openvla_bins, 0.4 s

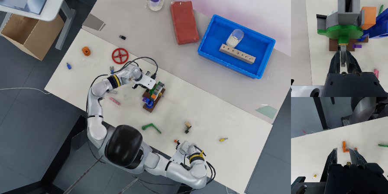R 180 269 1393, -5 23 97, -77 -63 11, 29. L 10 -53 1420, 42 39 82, -52 84 -13, 12. Camera 1468, 0 -17 -98

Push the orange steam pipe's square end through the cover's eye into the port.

125 129 135 157 155 117 92 128 128 128 128 128 128 0
